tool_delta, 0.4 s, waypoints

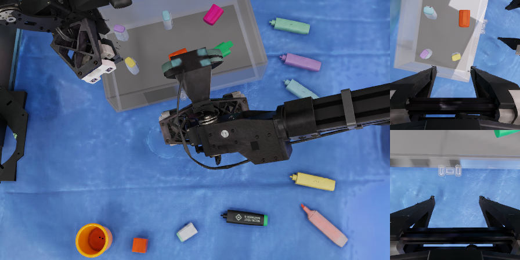R -9 705 206, -9 89 44, 96 -3 26, 69. L -158 579 287, 36 92 16, 41 0 -91, 53. Camera 782, -3 97 24, 100 3 0

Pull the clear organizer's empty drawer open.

R509492490501503504500 L500500500500500500499
